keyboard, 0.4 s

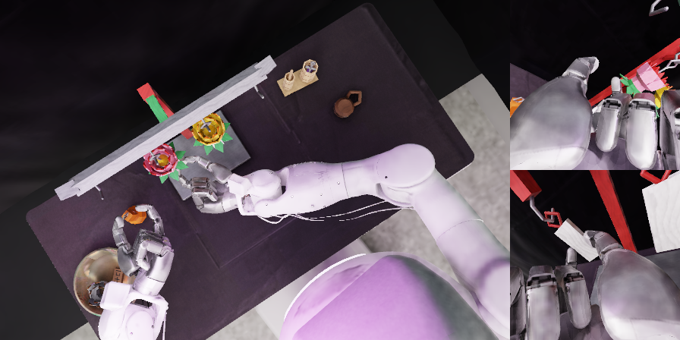R -172 883 83, -72 -32 62, 69 -25 68, 22, tips -49 -78 194, -47 -110 195, -27 -77 97, -7 -80 91, 11 -88 81. L -257 753 -34, -49 -21 85, 87 0 50, 34, tips -50 74 194, -49 116 194, -27 77 97, -6 80 92, 12 87 83. Camera 1045, 0 100 8, 100 0 0

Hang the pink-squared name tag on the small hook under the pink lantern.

R> d1 f3 s2 x19 L> z2
